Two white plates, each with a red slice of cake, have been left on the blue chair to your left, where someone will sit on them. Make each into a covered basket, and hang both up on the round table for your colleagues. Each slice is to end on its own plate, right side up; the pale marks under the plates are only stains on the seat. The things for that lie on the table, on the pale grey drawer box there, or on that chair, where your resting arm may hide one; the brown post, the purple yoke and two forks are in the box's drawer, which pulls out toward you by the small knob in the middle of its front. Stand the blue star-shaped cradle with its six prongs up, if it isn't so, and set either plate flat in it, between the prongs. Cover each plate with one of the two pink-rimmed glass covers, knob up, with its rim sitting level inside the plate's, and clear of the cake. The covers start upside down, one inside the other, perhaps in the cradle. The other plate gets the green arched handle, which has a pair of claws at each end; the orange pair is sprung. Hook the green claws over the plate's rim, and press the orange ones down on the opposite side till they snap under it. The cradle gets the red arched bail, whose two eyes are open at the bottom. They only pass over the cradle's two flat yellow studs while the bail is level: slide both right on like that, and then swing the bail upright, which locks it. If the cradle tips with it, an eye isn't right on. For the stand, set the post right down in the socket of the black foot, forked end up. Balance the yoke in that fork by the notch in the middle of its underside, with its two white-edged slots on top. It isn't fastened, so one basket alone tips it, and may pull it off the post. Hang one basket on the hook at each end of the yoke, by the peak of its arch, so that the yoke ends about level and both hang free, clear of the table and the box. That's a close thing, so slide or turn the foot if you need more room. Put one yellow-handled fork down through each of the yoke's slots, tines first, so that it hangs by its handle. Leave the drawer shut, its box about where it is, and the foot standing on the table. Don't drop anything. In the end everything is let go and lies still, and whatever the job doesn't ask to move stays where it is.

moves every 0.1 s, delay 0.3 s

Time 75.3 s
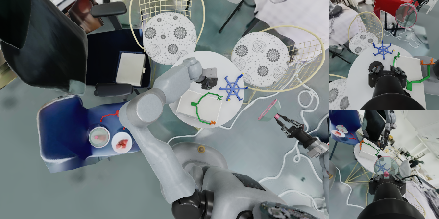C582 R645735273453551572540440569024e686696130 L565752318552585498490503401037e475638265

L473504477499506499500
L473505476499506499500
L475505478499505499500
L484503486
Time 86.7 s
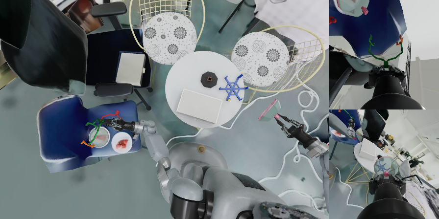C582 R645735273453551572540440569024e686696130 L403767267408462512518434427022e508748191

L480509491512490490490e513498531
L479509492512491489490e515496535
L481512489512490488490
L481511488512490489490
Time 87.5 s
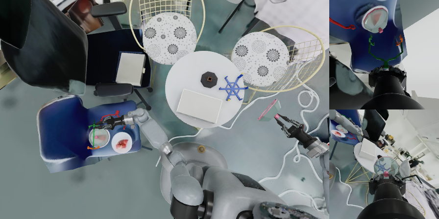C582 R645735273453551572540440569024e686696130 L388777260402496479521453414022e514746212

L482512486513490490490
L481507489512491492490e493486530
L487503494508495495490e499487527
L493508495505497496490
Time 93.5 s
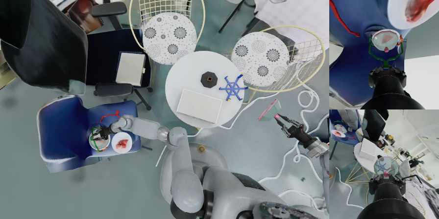C582 R645735273453551572540440569024e686696130 L375802240413536466534492406022e516731244

L503506494504500501490e501494508
L503507494504500501490e500491511
L502504494503499501490
L501502496
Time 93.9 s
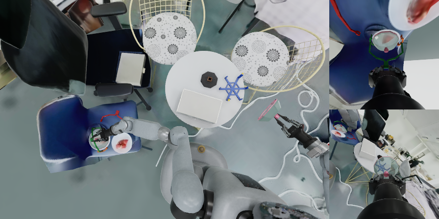C582 R645735273453551572540440569024e686696130 L376803237413536467534498406022e518731245

L501502498
L501502498
L501502499
L501502499
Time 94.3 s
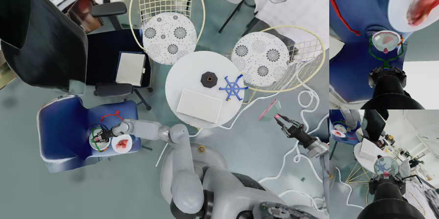C582 R645735273453551572540440569024e686696130 L376803236412536468534502406022e518729248

L501503499
L501503499
L501502499
L501502499
L501502499
L501503499
L501503499
L501502499
L501502499
L501502499
L501502499
L501502499
L501502499
L501502499
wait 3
L500501500500500500520
L500500500500500500520
L512493504500500500517
L522483510500500501505e524485516
L522482516495503501500e524486514
L514482513490505502500
L503490509486508503500
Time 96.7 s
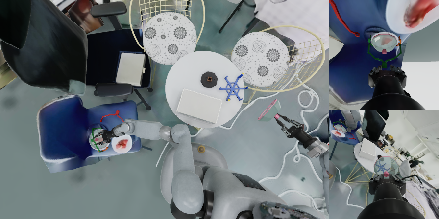C582 R645735273453551572540440569024e686696130 L380803236413537468535502406040e521728248

L496498512484510503500
L493503510484509502500e491508492
L493503515484510502500e490506495
L492502512485509502500
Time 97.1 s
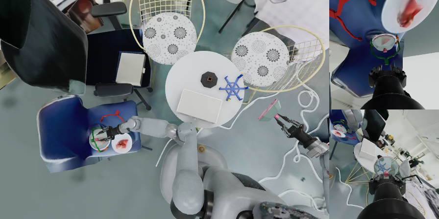C582 R645735273453551572540440569024e686696130 L386799241409530470527487405040e527726249

L494504510484509502500
L494502511484510503500
L494502511485511504500
L494501508485511504495
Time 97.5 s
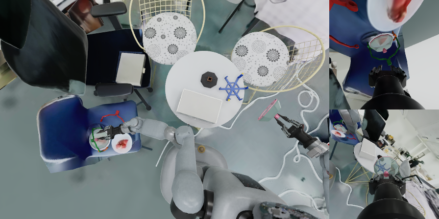C582 R645735273453551572540440569024e686696130 L384802245406522476515464408040e524731244

L495500508485510504495e493508488
L495500508484510504500e492507489
L496502507485510504500
L496502505485510504500
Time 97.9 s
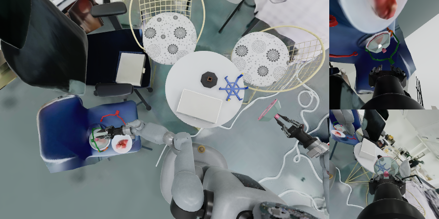C582 R645735273453551572540440569024e686696130 L383804247402514486504443418038e522736237

L496501508485510504500
L496500508485511504500
L497500506485511504500
L499501504485510505500
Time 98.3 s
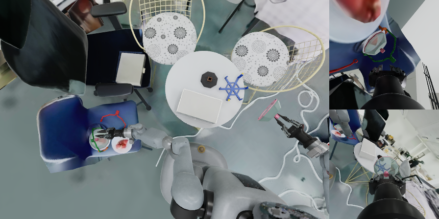C582 R645735273453551572540440569024e686696130 L382806248400508496497428431036e520739231

L502502506485511505500
L502503506484511504500
L501501504484510505500
L502502505485511505495
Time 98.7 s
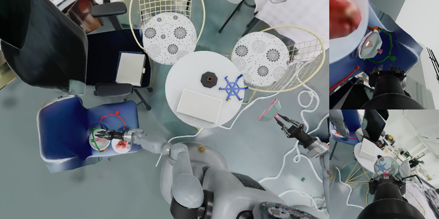C582 R645735273453551572540440569024e686696130 L381807249400503509493414450036e518743223

L502503505485511504495
L502502503485510505495e498503485
L503502504485510505500e498503485
L503503501485510504500
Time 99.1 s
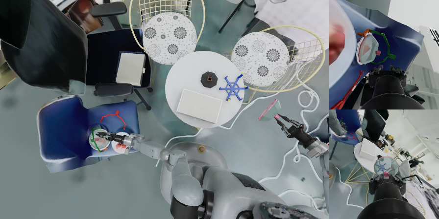C582 R645735273453551572540440569024e686696130 L382809249403500524493403475033e517746213

L504502501484510505500
L505501502484510506500
L505502503485511505500
L504501501485510505500
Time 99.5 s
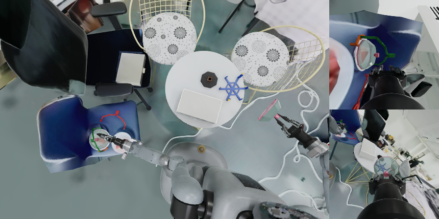C582 R645735273453551572540440569024e686696130 L383811249407501537498400499030e516747205

L504501501485510505500
L506502502485510505500
L506502500484510506500
L508503501484510506495
